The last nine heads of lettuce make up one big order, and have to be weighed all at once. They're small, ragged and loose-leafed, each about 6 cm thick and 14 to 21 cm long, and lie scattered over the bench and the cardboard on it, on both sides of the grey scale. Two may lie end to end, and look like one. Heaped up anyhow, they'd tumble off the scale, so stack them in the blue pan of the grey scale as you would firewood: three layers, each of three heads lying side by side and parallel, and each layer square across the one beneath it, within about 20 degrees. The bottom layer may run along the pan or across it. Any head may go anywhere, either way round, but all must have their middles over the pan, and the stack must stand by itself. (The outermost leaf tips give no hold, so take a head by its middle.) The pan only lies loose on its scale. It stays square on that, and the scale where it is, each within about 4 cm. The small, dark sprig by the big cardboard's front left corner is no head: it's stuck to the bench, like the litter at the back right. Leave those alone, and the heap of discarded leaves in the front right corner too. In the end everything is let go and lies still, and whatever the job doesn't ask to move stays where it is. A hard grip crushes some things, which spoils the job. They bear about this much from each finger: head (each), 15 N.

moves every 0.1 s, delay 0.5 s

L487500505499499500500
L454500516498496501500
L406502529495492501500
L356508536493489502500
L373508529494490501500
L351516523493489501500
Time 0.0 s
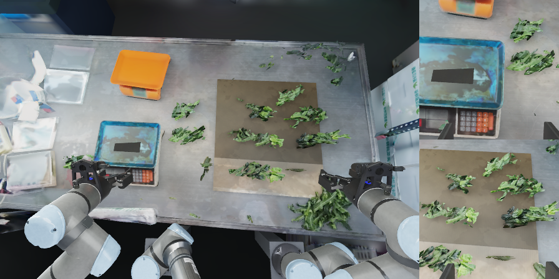C575 R593678268498586552600502501087 L414684270502588547600498500088

L389514513495492501500
L382519507495492501500
L398519502496493500500
L424515500497495500500
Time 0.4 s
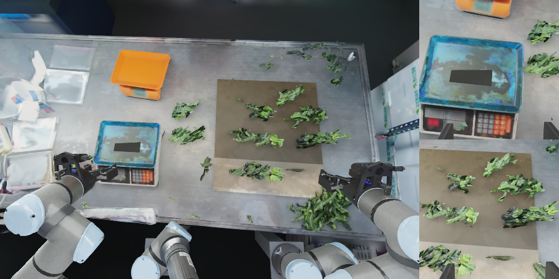C575 R593678268498586552600502501087 L390684276498590543600499506088

L450510499498497500500
L472505499
L486502499
L493501500
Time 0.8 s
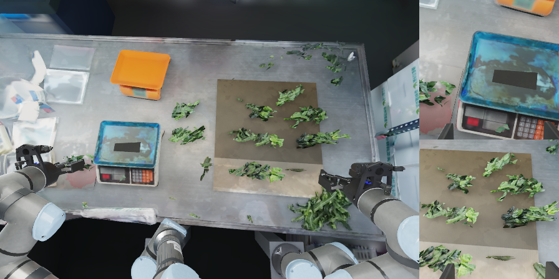C575 R593678268498586552600502501087 L362688278495592539599500514088

L496500500
L498500500
hold
hold
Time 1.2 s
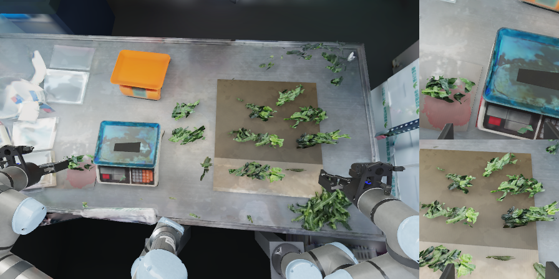C575 R593678268498586552600502501087 L350691277494593537599500516088

R499501502500499500500
R495505508499496499500
R489512517497492498500
R482520528496486497500
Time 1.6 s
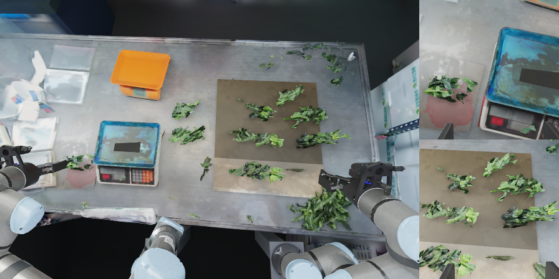C575 R593678268498586552600502501087 L349691277494593537599500516088

R476530539494481496500
R470539549493475496500
R466550558492470495500
R462560564492466496500
R461569568493462496500
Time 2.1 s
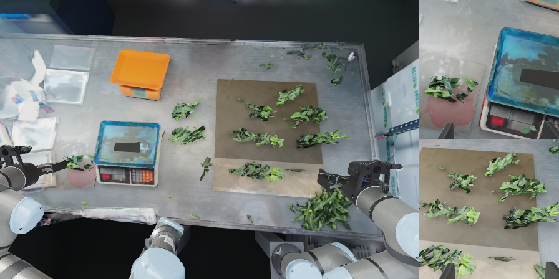C575 R592679270497586551600501504087 L349691277494593537599500516088

R460578569494459497500
R461586569495458499500
R463593565496457500500
R466598561497457502500
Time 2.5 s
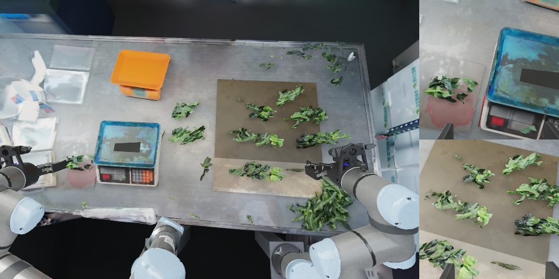C575 R584689282490589543596498526087 L349691277494593537599500516088

R470600555498458503500
R473600548500459504500
R477597541502462505500
R480590534503465506500
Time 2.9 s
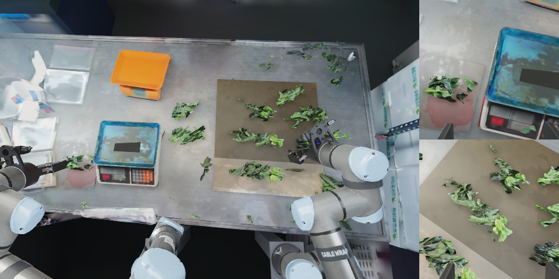C575 R573708299479592533582498557087 L349691277494593537599500516088

R484582527503469506500
R487572520503474506500
R490559515503479505500
R493542510503485504500
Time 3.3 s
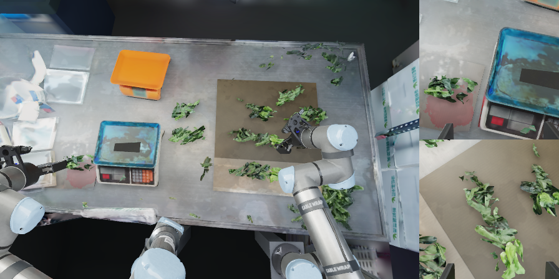C575 R566732311467592522557501582087 L349691277494593537599500516088

R496527506502491502500
R498515504502495501500
R499508502
R500505501
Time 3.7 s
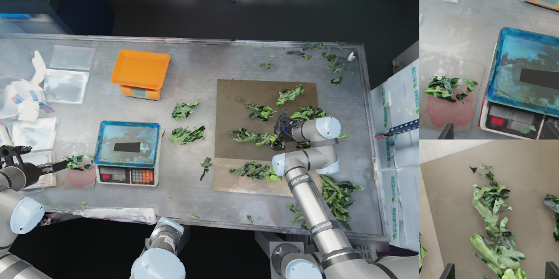C575 R562751317458589515535501594087 L349691277494593537599500516088

R500503500
hold
hold
hold
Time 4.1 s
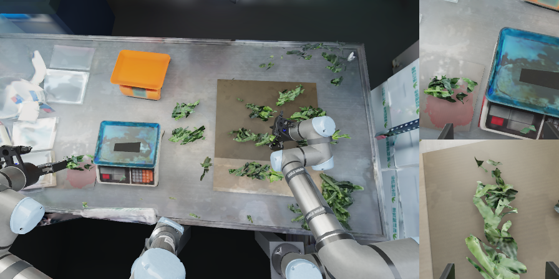C575 R561757319455588513528500596087 L349691277494593537599500516088

hold
hold
hold
R491513505
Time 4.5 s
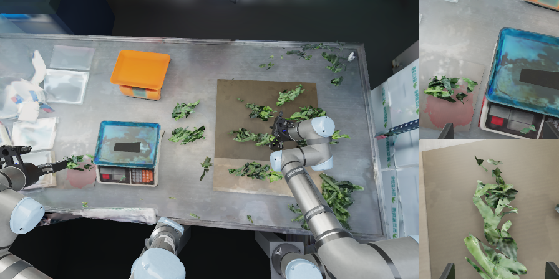C575 R561758319455588513528500596087 L349691277494593537599500516088

R472542512
R452570516
R447577515500501500500
R457562510
R471541506
R483523502
R491511501
R496505500
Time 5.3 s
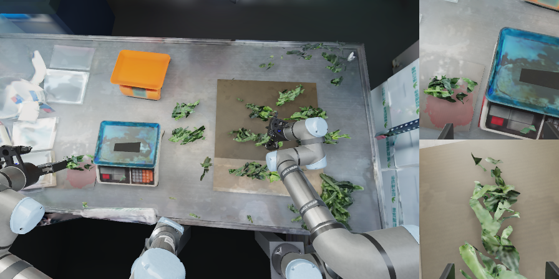C575 R554769321455588513528500596087 L349691277494593537599500516088

R498503500
hold
hold
hold
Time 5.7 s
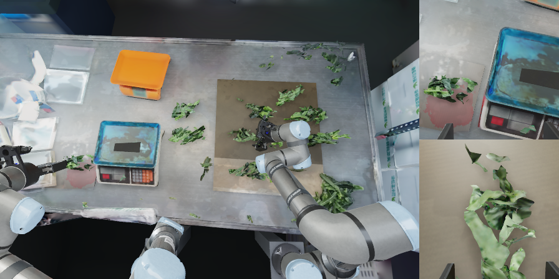C575 R547778322455588514528500596087 L349691277494593537599500516088

hold
hold
R500500500500500500470
R500501500499500500470
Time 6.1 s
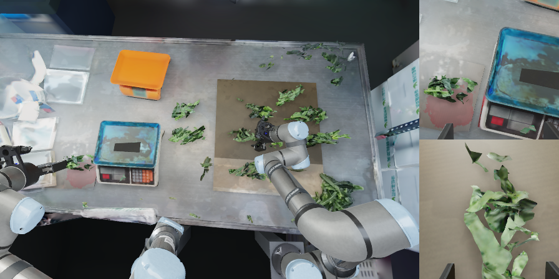C575 R546779322455588514528500596087 L349691277494593537599500516088

R500502500500500500470
R500503500
R500503501500500500479
R500502501500500500495
R500502500
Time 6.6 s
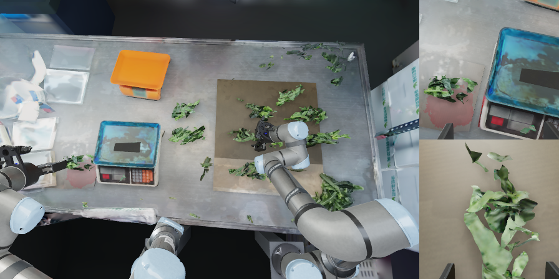C575 R546779322455588513528500596087 L349691277494593537599500516088

R500502500
R500502500
hold
hold
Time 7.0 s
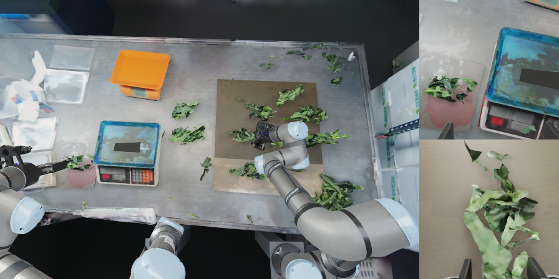C575 R546780322455588513528500596058 L349691277494593537599500516088

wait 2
R485483503
R452443505
R419401501
R426406501
R429407495
R452436495
R469458496
R483476498
R491487499
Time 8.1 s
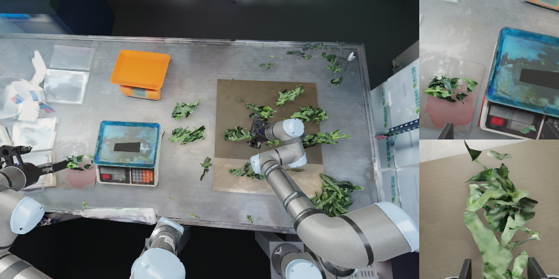C575 R534766323455589513528501596058 L349691277494593537599500516088

R496493500
R498496500
hold
hold
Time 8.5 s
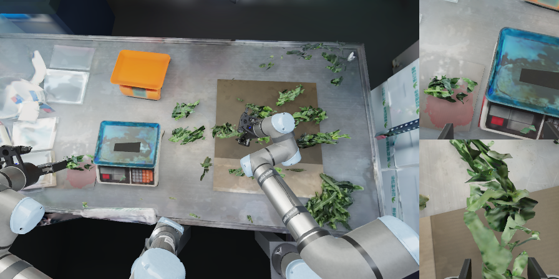C575 R523752321455589513528500596058 L349691277494593537599500516088

hold
R501502501
R501502500
R501502500
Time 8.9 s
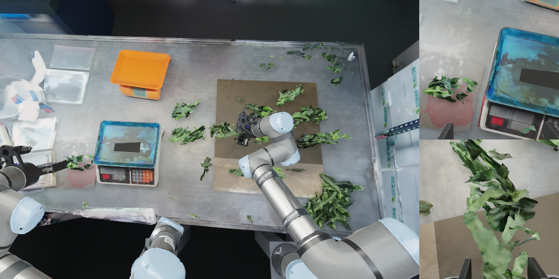C575 R522750321455588513528500596058 L349691277494593537599500516088

R501502500
R501502500
hold
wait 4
R496499502
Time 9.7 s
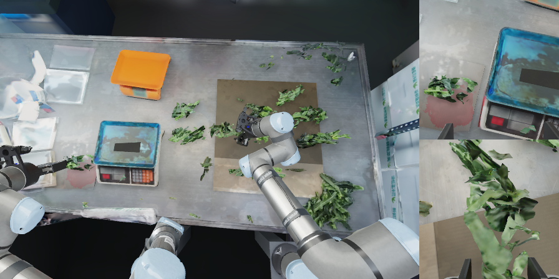C575 R522750321455588513528500596058 L349691277494593537599500516088

R485497508
R466493518500498500500
R443489528
R419486537500496500500
R395484542500495500500
R372483543500495499500
R395486533500496499500
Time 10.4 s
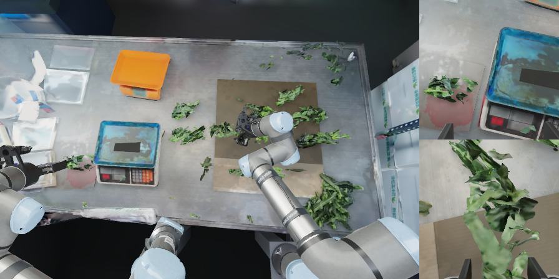C575 R521750322455588513528500596058 L349691277494593537599500516088

R380486528500495499500
R366487521500495500500
R391490514500496500500
R373490507500495500500
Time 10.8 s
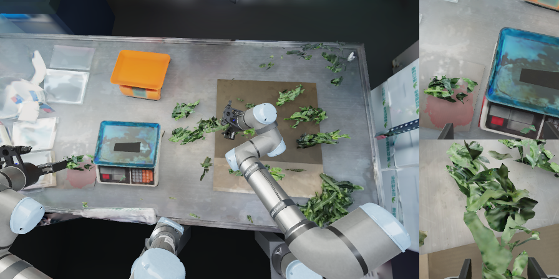C575 R504748329455589511526501597058 L349691277494593537599500516088

R361491498501495500500
R387493495501496500500
R373493486501495500500
R367495476500495500500
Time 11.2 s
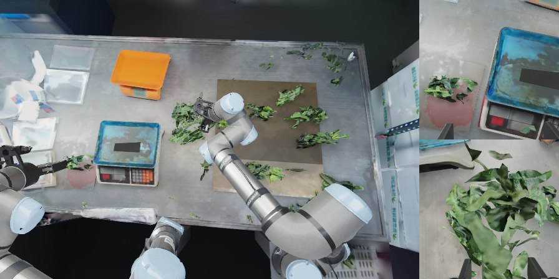C575 R471744336455589509521501598058 L349691277494593537599500516088

R394496478500496501500
R387497469500496501500
R388498462500496501500
R387499455500496501500
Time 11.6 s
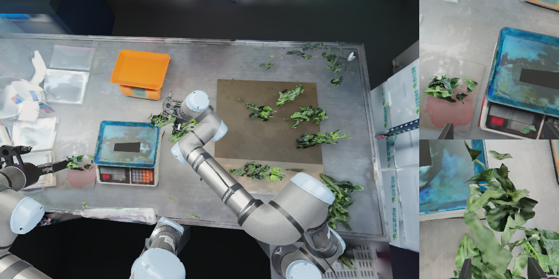C575 R442742335455589508518500598058 L349691277494593537599500516088

R394500452500496501500
R410501455500496501500
R433501464
R457500476
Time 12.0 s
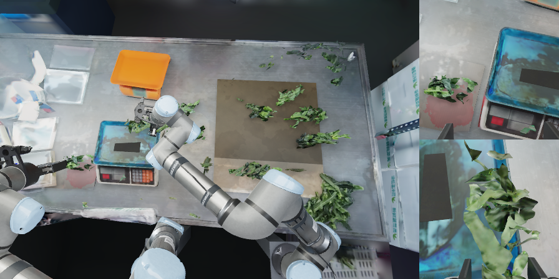C575 R414741328454589506514500599058 L349691277494593537599500516088

R475500485
R487500492
R493500496
R496499498
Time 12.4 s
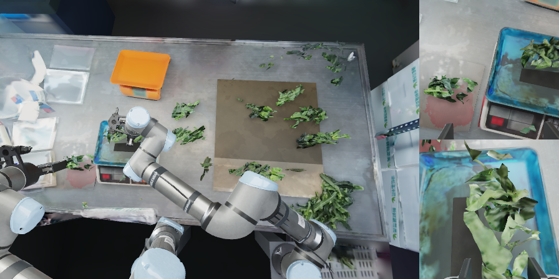C575 R390742316453588504511501599058 L349691277494593537599500516088

R498499499
hold
hold
hold
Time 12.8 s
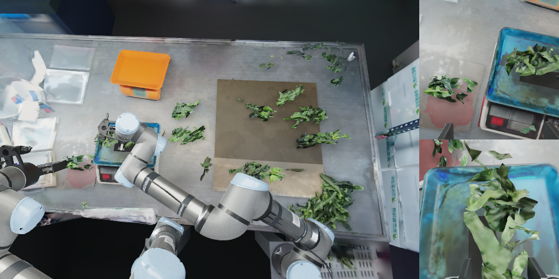C575 R385742313453588504510501600058 L349691277494593537599500516088

hold
R499515500
R498543499
R498558499
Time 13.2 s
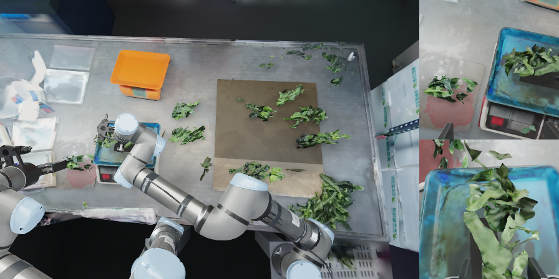C575 R384742313453588504510501600058 L349691277494593537599500516088

R499553498
R500538499
R501523499
R501512499
R501506500
R500504500
R500502500
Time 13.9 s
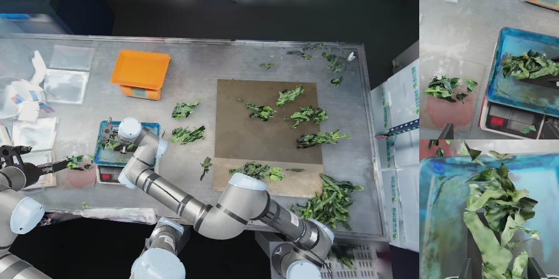C575 R384752312453588504510500600058 L349691277494593537599500516088

hold
hold
hold
hold
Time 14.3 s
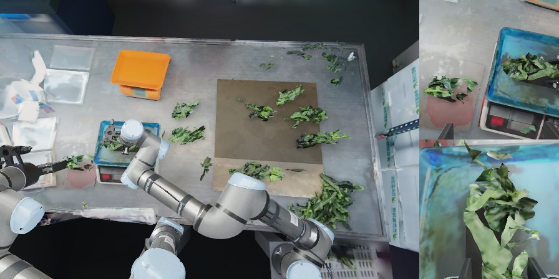C575 R384756312453588504510500600058 L349691277494593537599500516088

R500502500
R500506500
R500506500500500500505
R500505500500500500505
R500504500500500500505
R500502500500500500505
R500495500
R500489500
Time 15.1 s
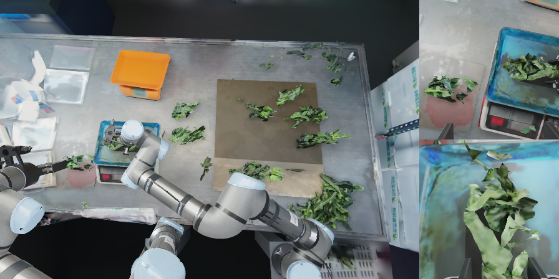C575 R384757312453588504510501600058 L349691277494593537599500516088

R500483500
R500477500
R500472500
R500470500
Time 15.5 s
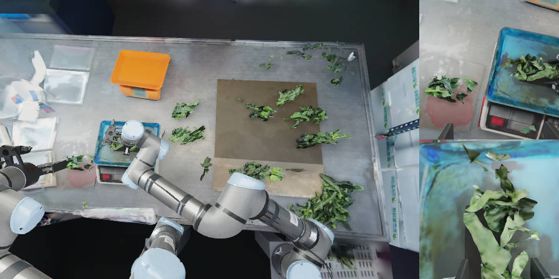C575 R384757312453588504510501600063 L349691277494593537599500516088

R500470500
R500473500
R500473500501500500524
R500473500501500500524
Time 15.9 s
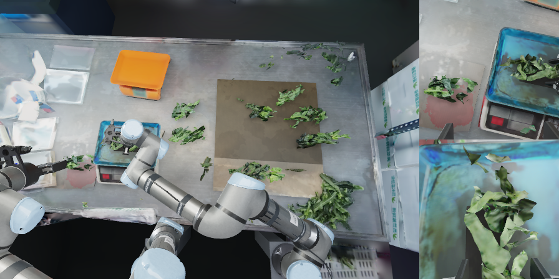C575 R384755312454589504510501600063 L349691277494593537599500516088

R500475500501500500524
R499480500500500500524
R499485500500500501515
R499489500
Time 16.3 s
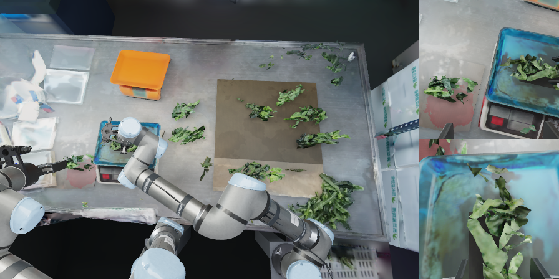C575 R384750312454589504510501600063 L349691277494593537599500516088

R500493500
R500494500
R500495501
R500495501
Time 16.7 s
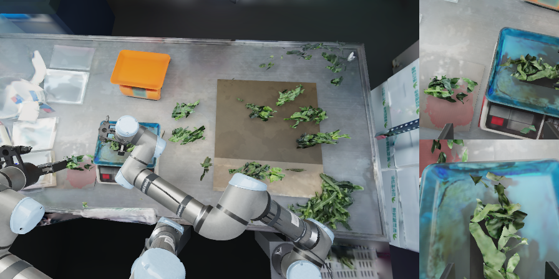C575 R384745312454589504510500600087 L349691277494593537599500516088

R501497501
R501498501
hold
hold
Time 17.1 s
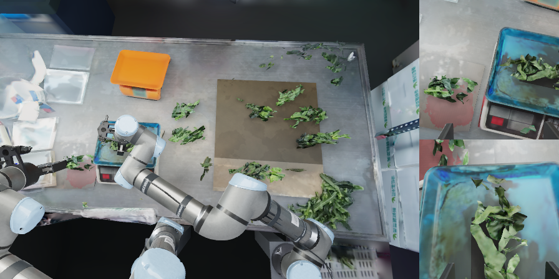C575 R384744312453588504510501600087 L349691277494593537599500516088

hold
R500502499
hold
hold
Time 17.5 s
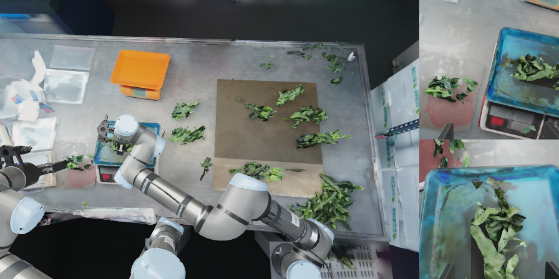C575 R384742312453588504510501600087 L349691277494593537599500516088

hold
R510501509
R539504534500502499500
R586508568500505499500
R581507564500504499500
R628511588500507498500
R603508568500505499500
R654512585500507499500
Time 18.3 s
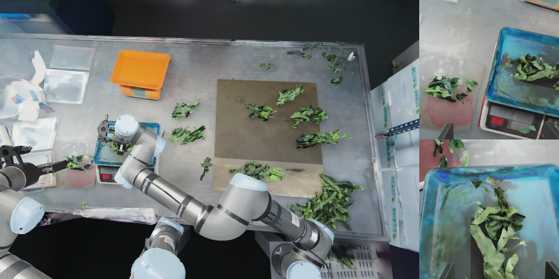C575 R385743313453588504510501600087 L349691277494593537599500516088

R624509565500506499500
R595507547500504500500
R641511556500507500500
R612509542500505500500
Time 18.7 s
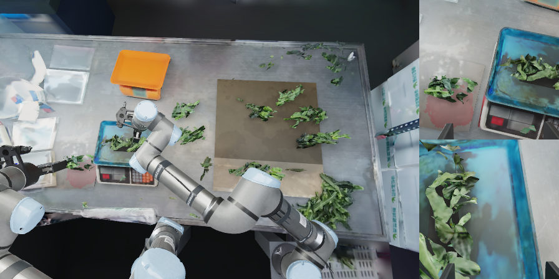C575 R408745332455589506514500599087 L349691277494593537599500516088

R677514551500508500500
R644511538500507500500
R610509526500505500500
R651512521500507500500
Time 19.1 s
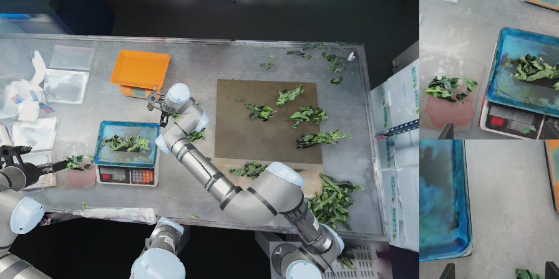C575 R433747347456589508519500598087 L349691277494593537599500516088

R618509514500506500500
R670514508500508501500
R634511503500507501500
R600508500500505501500
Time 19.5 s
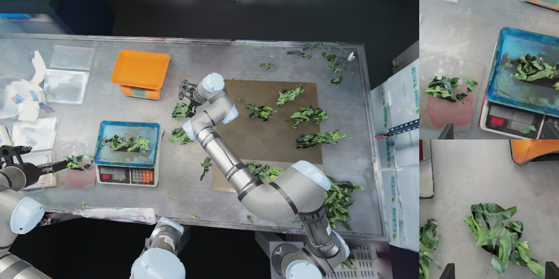C575 R471751361456589511525500597087 L349691277494593537599500516088

R624510490501506501500
R643512479501507501500
R623510480501506501500
R622510474501506501500
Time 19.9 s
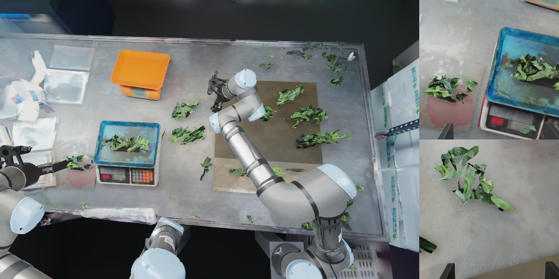C575 R504753366457589513530501595087 L349691277494593537599500516088

R594508476501505501500
R566506482500504501500
R541504488
R522502493
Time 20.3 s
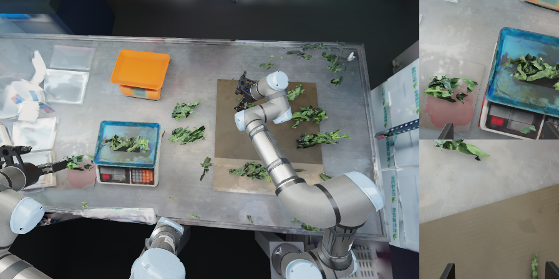C575 R534756365457589516535500594087 L349691277494593537599500516088

R511501497
R505500499
R502500500
hold
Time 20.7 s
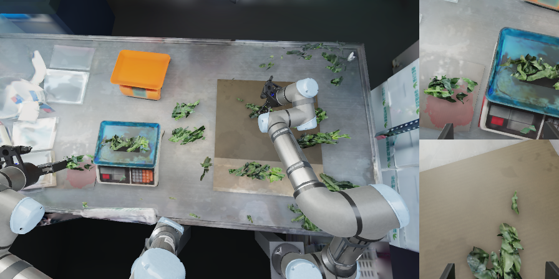C575 R555758360457588518539500592087 L349691277494593537599500516088

hold
R498499500
R498499500
hold
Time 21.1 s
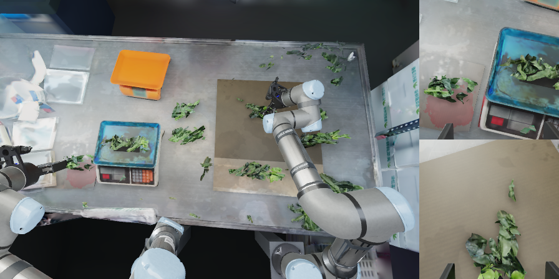C575 R558758359457588518540501592087 L349691277494593537599500516088

hold
hold
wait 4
R486522509501499500500
R458563521501498500500
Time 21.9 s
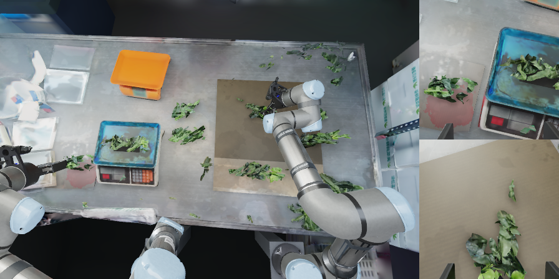C575 R558758359457588518539501592087 L349691277494593537599500516088

R444585525
R450577521
R464556514
R480533507
R490518503
R496510501
R498506500
